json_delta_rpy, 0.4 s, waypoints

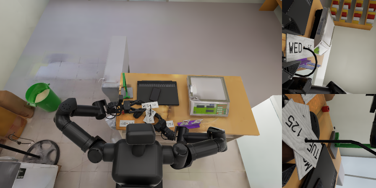R 341 -64 16, 67 67 -31, 71 -71 0, 90. L 361 -28 190, 16 -98 -14, -97 -18 16, 55. Camera -115 -23 1255, 48 2 -88, 4 -100 0

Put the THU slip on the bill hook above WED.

{"right": {"position": {"x": -0.3, "y": -0.2, "z": 0.3}, "rotation": {"roll": -0.1, "pitch": 0.0, "yaw": 0.2}, "grip": 0.67}, "left": {"position": {"x": -24.5, "y": -4.3, "z": -26.0}, "rotation": {"roll": -2.8, "pitch": 18.5, "yaw": 1.3}, "grip": 0.43}}
